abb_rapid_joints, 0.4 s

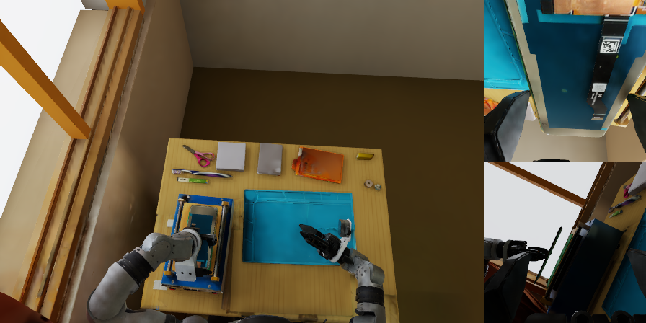R joints -21 -34 1 25 70 49 61, 292 -108 122, 45 88 14, 45 -9 -89, 81. L joints -126 93 -118 -24 25 -43 -45, 247 171 154, 34 -9 -94, 5 100 -7, 76. Camera 48 44 1086, 41 3 -91, 7 -100 0
T_ROB_R: MoveAbsJ [-21.1,-34.4,1.4,24.7,69.8,48.9,61.2], vmax, fine, tool0;
T_ROB_R: g_MoveTo 80.5;
T_ROB_L: MoveAbsJ [-125.7,93.3,-117.8,-23.8,25.5,-43.2,-44.9], vmax, fine, tool0;
T_ROB_L: g_MoveTo 75.8;

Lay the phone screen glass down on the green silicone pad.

T_ROB_R: MoveAbsJ [-21.0,-35.0,0.8,24.7,69.9,49.1,60.6], vmax, fine, tool0;
T_ROB_R: g_MoveTo 81.4;
T_ROB_L: MoveAbsJ [-117.8,93.3,-114.0,-24.9,29.0,-41.3,-44.9], vmax, fine, tool0;
T_ROB_L: g_MoveTo 65.0;
